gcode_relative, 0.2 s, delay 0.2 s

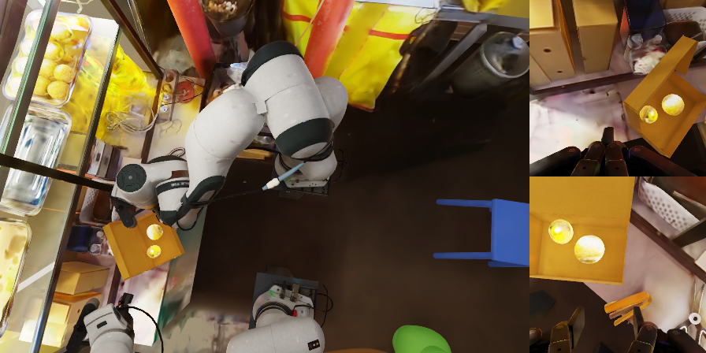R 446 -37 138, 15 13 -98, 63 -77 -1, 56. L 456 261 228, 37 -19 -91, -24 -96 10, 0. Camera 72 -14 1168, 3 -17 -99, -99 -15 0

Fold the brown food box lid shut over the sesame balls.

T1 G91 G1 X-1.1 Y-20.8 Z-3.7 A-0.9 B1.3 C-7.9 S56.0
T2 G91 G1 X0.0 Y0.0 Z0.0 A0.0 B0.0 C0.0 S0.2
